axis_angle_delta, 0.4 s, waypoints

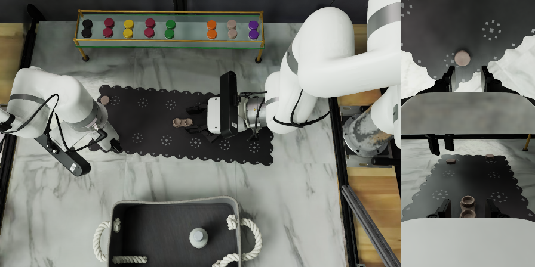R 40 -43 25, 1 94 -34, 100 -1 0, 47. L -27 176 41, -1 -1 -100, -68 -73 1, 40. Camera -340 -81 978, 34 1 -94, 1 -100 -1

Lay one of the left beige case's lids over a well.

right position: 0.0 0.0 0.0; rotation: 0.63 0.49 -0.61 0.1; gripper: 4.6
left position: 1.2 0.0 -2.2; rotation: 0.30 0.07 0.95 0.3; gripper: 3.8
